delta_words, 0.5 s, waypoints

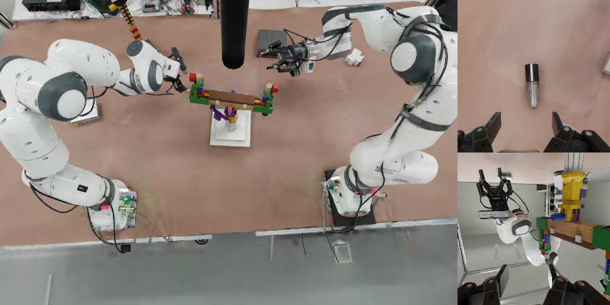R 145 869 645, -92 -15 -36, 36 3 -93, 54. L -231 1076 673, 29 94 19, 45 4 -89, 68. Camera 1164, 0 96 29, 100 0 0

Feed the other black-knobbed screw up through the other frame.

R right 1 down 1 away 1 tipaway 0 open 1 L right 11 down 14 tipnear 2 ccw 2 tipright 1 open 1
